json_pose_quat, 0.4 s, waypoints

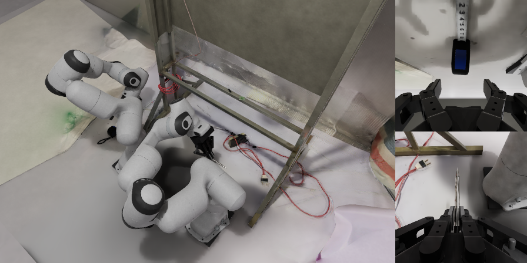R 159 -101 190, 1 -60 -80, -100 1 -2, 8. L 49 492 93, -82 0 -57, 0 -100 1, 64. Camera -428 -495 1383, 45 36 -82, 63 -78 0
{"right": {"position": [0.159, -0.101, 0.190], "rotation": [0.218, 0.665, -0.678, 0.226], "gripper": 0.008}, "left": {"position": [0.049, 0.492, 0.093], "rotation": [0.003, 0.887, -0.001, -0.462], "gripper": 0.064}}

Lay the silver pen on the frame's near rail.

{"right": {"position": [0.247, -0.089, 0.354], "rotation": [0.216, 0.671, -0.672, 0.225], "gripper": 0.000}, "left": {"rotation": [0.003, 0.887, 0.000, -0.462]}}
